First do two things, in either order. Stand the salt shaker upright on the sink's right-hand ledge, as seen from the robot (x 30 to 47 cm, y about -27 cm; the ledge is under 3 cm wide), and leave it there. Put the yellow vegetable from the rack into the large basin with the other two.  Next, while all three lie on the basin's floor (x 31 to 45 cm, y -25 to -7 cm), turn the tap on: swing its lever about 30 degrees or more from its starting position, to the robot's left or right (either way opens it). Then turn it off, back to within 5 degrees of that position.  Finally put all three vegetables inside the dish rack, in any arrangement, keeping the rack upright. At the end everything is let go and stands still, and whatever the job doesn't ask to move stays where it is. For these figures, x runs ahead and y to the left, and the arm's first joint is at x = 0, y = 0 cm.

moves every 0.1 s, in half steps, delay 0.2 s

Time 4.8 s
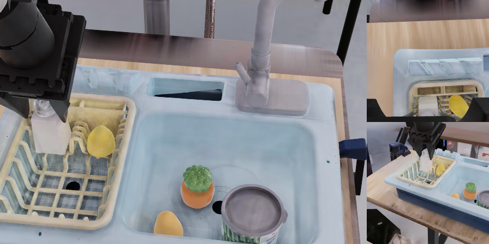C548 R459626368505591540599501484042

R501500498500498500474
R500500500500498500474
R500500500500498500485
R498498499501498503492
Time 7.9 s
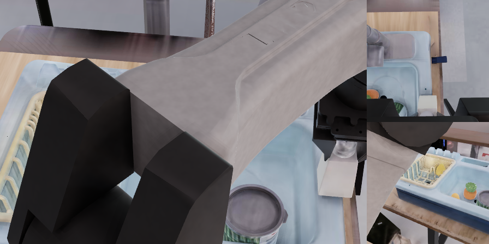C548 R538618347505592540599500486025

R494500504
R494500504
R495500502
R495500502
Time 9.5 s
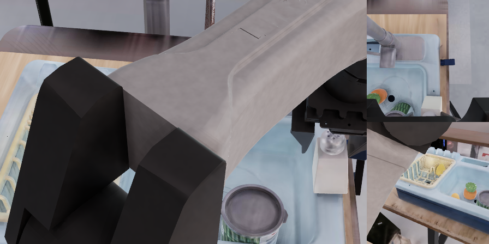C548 R535616349501591541599504489043

R438438523514574487500
R392476534516590489500
R373488552521596487500
R373494552522602484500
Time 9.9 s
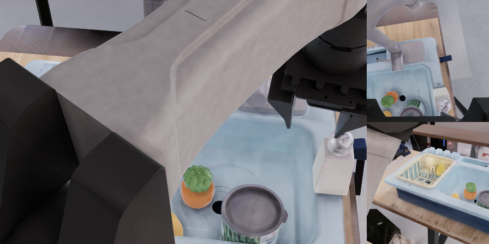C548 R526608349510591540595503469043

R379500548523606482500
R383502543523606482500
R380504540521604481500
R388496537522596484500
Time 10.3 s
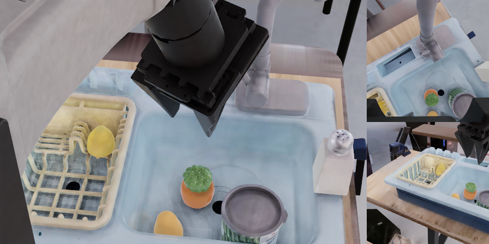C548 R497614356526591532577501436043

R395498531519590486500
R427508527509562489500
R453512523502532490500
R490504509499518491500
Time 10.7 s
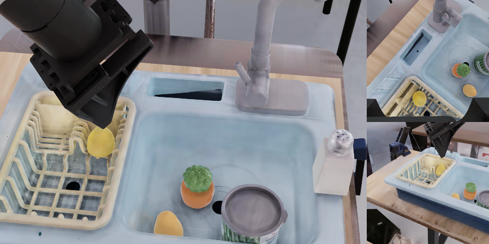C548 R472617363541588525549502413043

R512490503502512490500
R520480504506508492500
R518478508508506492500
R518478510508504492500
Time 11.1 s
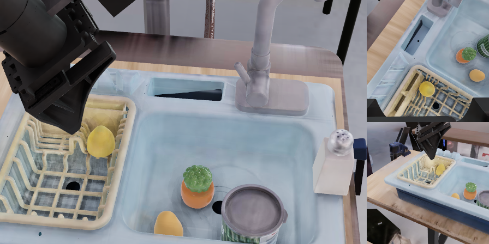C548 R467621364544588519541499409043

R516478509508504492500
R514480508507502494500
R511484505504502495500
R507490503
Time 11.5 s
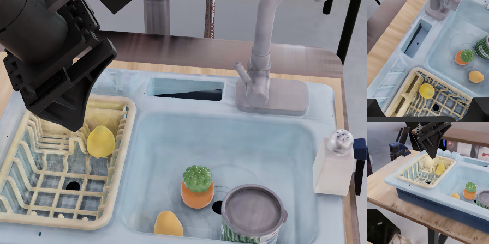C548 R467620365545587519540500408043

R504492502
R503496499
hold
hold
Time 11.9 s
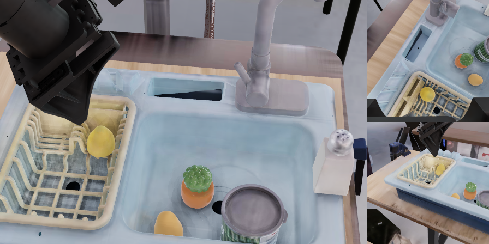C548 R469618366547586521539501408043

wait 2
R503510508504498502494
R509522519506498501494
R518548523508498501500
R525568524506496501500
R521566516
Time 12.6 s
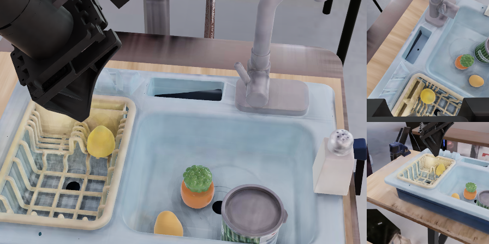C548 R470620366547585521538502408034

R513550514504496502500
R503536512504496502500
R499532508499496502500
R497528503
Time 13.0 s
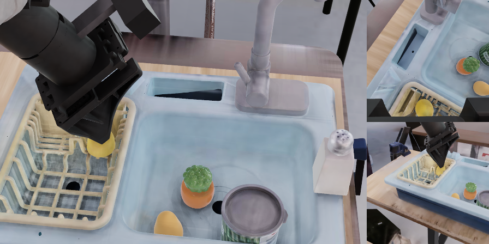C548 R474628367548585521537501407036

R497524501
R497524501
R497524501497496503500
R497524501497496503500
R496524500497496503500
R496522500497496503500
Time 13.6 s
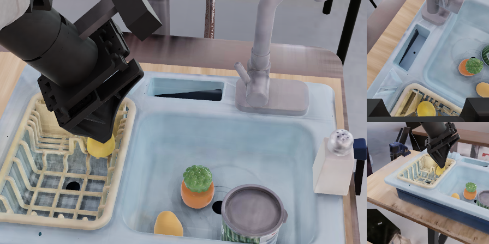C548 R474629367548585521537502407036

R496518500
R496514500
R497510501
R498506499
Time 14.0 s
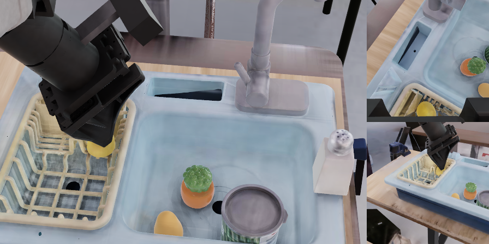C548 R474631367547586521539502408036

hold
hold
hold
R501498498500500500477
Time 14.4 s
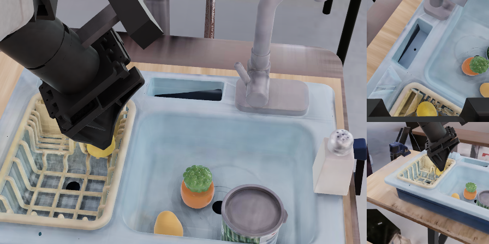C548 R474632367547586521539501408036

R501498498500500500477
R501498498500500500487
R501498498500500500489
R499476497498500499489
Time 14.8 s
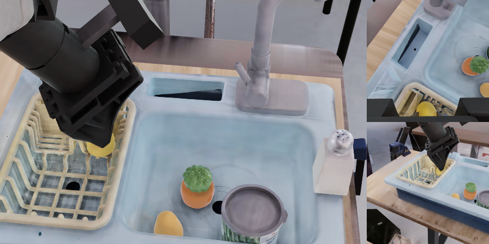C548 R474632367547586521539501408025

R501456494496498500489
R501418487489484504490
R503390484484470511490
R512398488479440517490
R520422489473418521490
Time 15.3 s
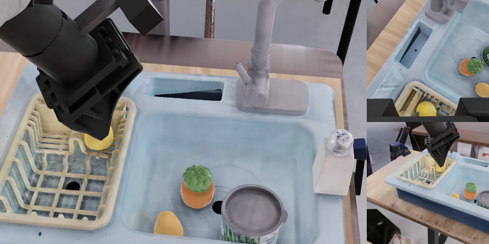C548 R474626367545587521542500409025

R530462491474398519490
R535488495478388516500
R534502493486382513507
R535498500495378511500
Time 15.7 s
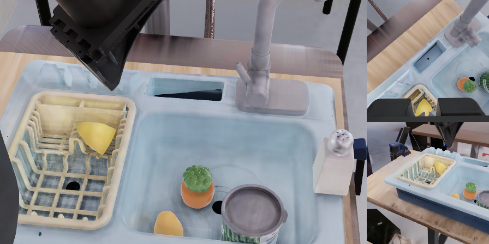C548 R480613368529591528570500429011

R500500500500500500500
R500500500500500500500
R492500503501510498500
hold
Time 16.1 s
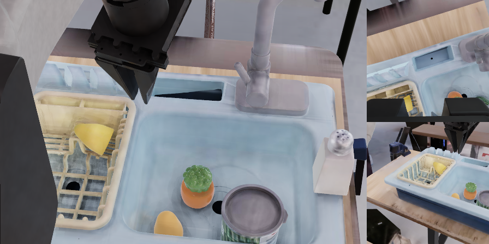C548 R486614365513595530590501456013

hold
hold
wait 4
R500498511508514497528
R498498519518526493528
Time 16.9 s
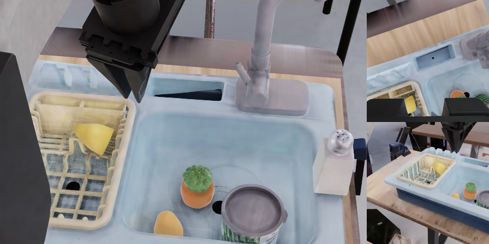C548 R485614365514595529590500455013

R490498522532554486517
R483486523547578477500
R467470516557594464500
R461462514563604455500
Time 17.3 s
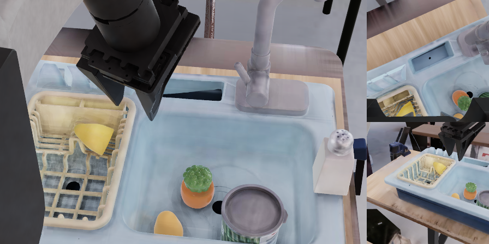C548 R483621365523593529580498441041

R462462508561606450500
R466466498557606448500
R473474482543598447500
R477490462527592448500
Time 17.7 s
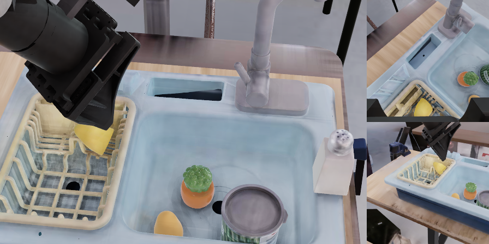C548 R473620366551579532554500416041

R478510480510562463500
R479518493501534477500
R493504495502518486500
R505486498504510491500
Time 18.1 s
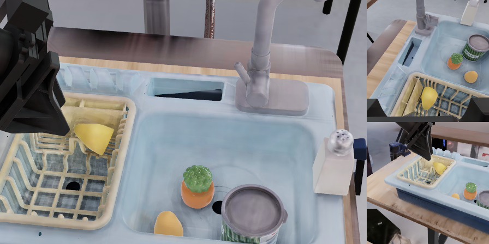C548 R463625365576563516520500402041

R509478499505508493500
R506478502507504494500
R505480504506504496500
R505484504504502495500
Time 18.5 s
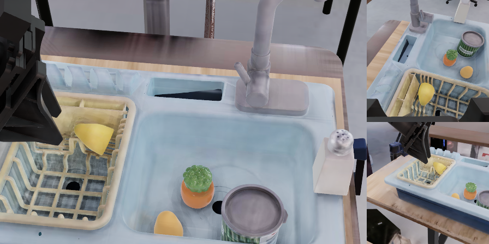C548 R463625365577562513517499401041

R503486503
R501492503
hold
hold
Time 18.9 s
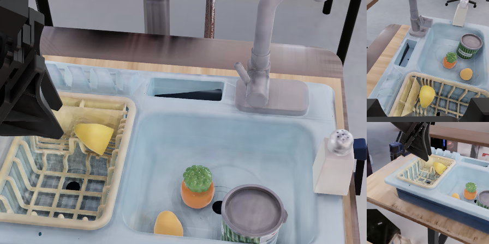C548 R464623365579561513516501401041

hold
hold
R508512508502504501500
R517520512504506500500
R532538516505512498500
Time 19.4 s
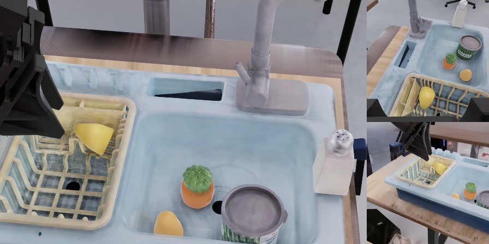C548 R464623365579560513516501401041

R549550517505516498500
R546550514503514497500
R537546510503508499500
R523534501500502500500
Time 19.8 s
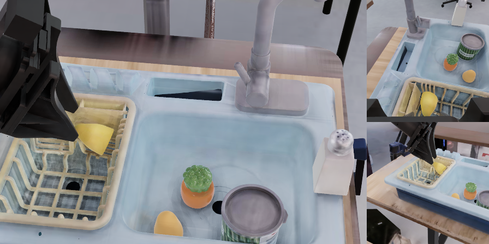C548 R469627367580559509510502401041

R518526495498500499500
R511516494
R504510495
R504506495
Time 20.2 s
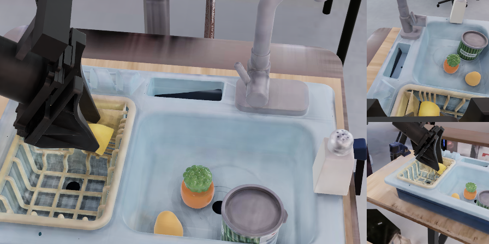C548 R473632368581559507506502400041

R504504495
R504504495
R505504493
R504502495
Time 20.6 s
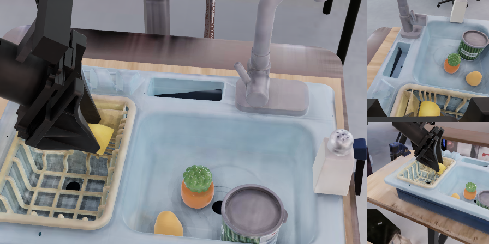C548 R473633368581558507507502400041

R503498497
R499496497
R498494499
R496494498
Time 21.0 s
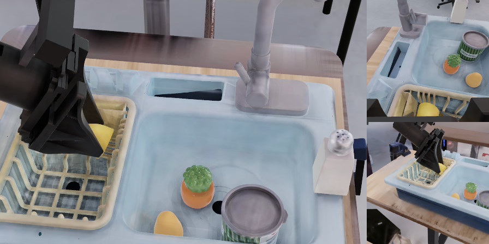C548 R474634367582558507508501400041

R496494498
R496494498
R496494498501500503476
R497496501501500503476
R498496499501500503487
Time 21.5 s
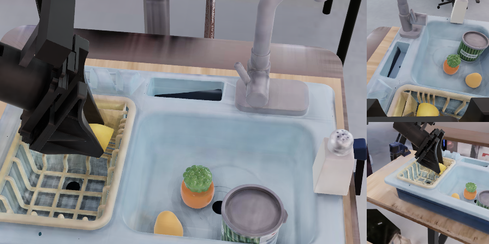C548 R474634367581558507508501400036

R498498499499500502489
R500500500500500500489
R500500500500500500489
R497480501
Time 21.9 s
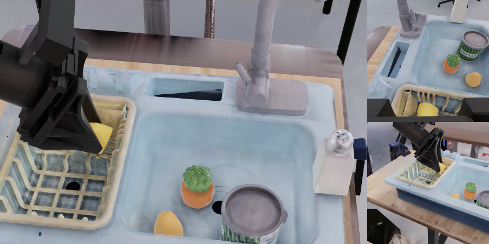C548 R474633367581559507508501400029

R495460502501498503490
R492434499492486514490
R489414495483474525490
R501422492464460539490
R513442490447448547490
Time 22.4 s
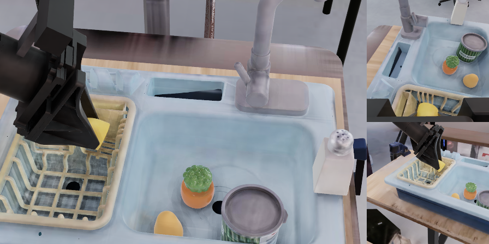C548 R473629366578562508511499401029

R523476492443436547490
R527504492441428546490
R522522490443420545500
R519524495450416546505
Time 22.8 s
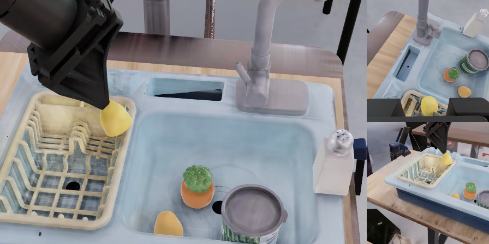C548 R477617366562578511532488406014

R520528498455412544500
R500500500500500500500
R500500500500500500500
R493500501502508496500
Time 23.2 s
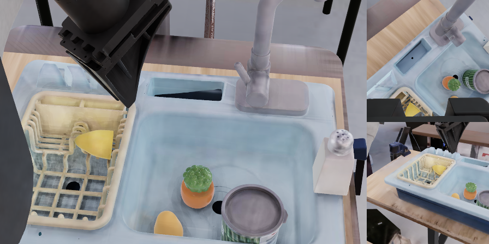C548 R483615365541590512563482424017

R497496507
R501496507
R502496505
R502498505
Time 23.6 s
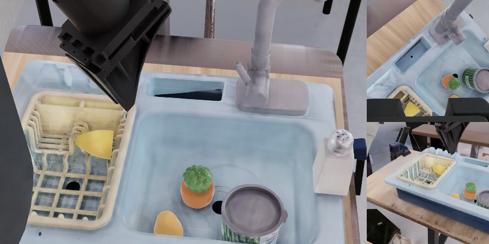C548 R482616364542590512562481424017

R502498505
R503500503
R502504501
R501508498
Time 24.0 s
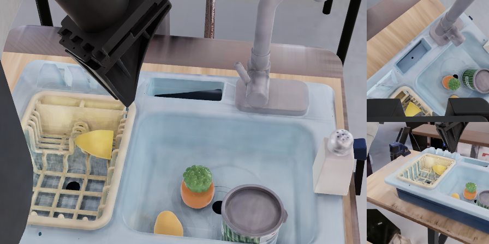C548 R482614365542590513562482423017

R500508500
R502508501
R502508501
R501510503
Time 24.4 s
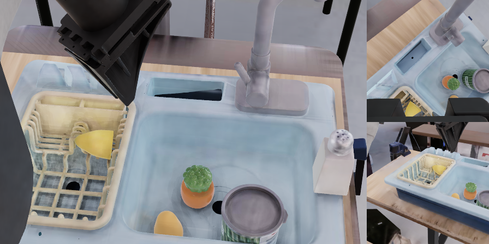C548 R482614365542590513562482423017

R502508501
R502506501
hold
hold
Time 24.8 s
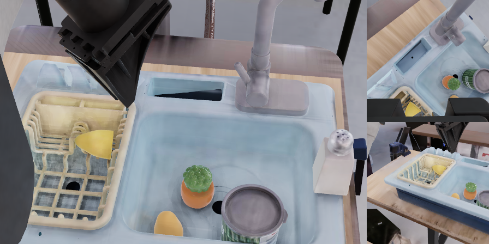C548 R482615365542590512562481424017

hold
R495504507510512498527
R491506511519524497527
R474518515533550495517
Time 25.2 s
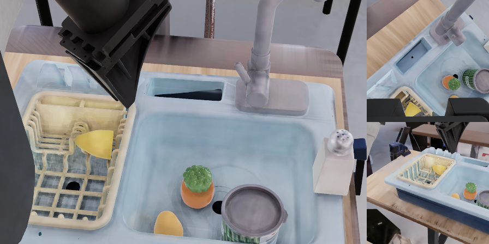C548 R482615365542590512562481423022

R461518516546572494500
R445510511554582486500
R441500511558584482500
R451492507543558486500
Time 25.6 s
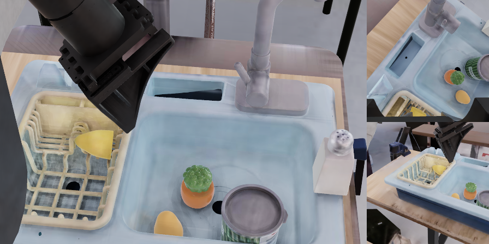C548 R479622365547588507542485410045

R464492502528532490500
R483486499518516495500
R497484497511510496500
R501480498510506498500
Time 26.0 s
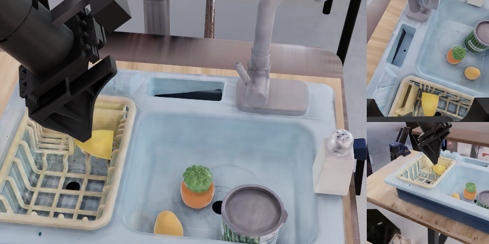C548 R470626366555583508519497402044

R502480496509504499500
R499480497507502499500
R499480497507502499500
R499480497507502499500
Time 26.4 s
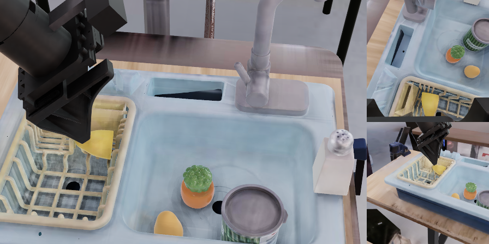C548 R470626366555583508517498401044

R502484496
R502492496
hold
R498506499
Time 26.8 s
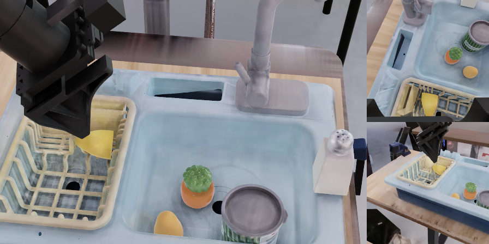C548 R470623366556582510515501401044

R499506502
R498504504
R498504504
R498504504
R499504502
R501504503
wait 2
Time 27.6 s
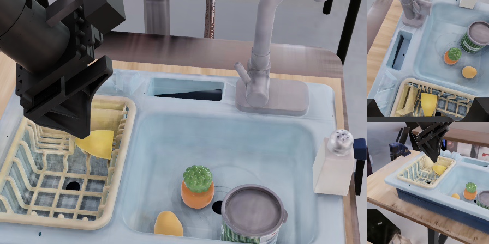C548 R471623365556582510515502401044

hold
R506504502502504490500
R512506503504508480500
R517512501506512466500
R516522498506514455500
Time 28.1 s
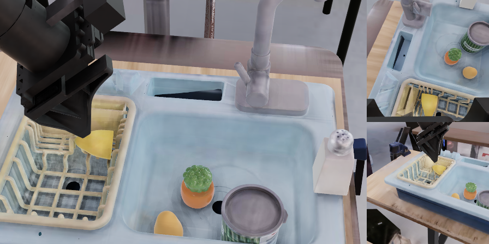C548 R471622366557581510514503401044

R515530496505516452500
R517536496504516451500
R523538497500514459500
R527538494496510463500
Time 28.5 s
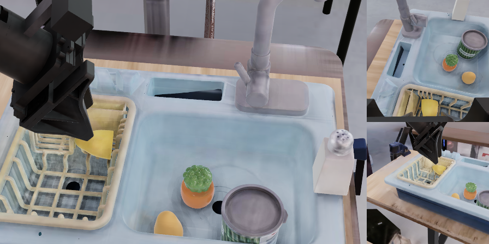C548 R472625366572569510509505401044

R522534494495504476500
R517532496494500489500
R513526495493500495500
R513522495
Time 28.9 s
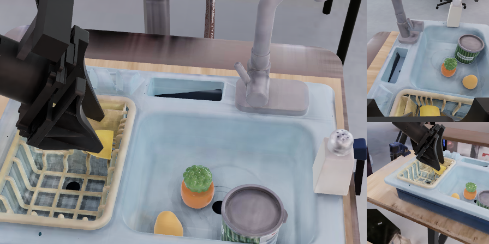C548 R475631366582557506505503400044

R509518495494500498500
R507516494493498497500
R506510496494498498500
R506508496494498498500
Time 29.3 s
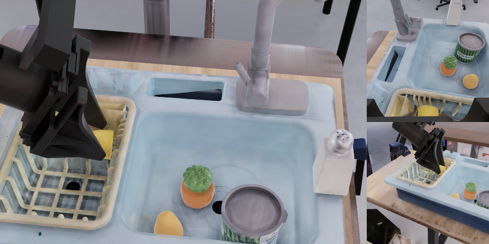C548 R475633366582556506505503400044

R506508496494498498500
R506506496494500498500
R506506496494500498500
R504506495
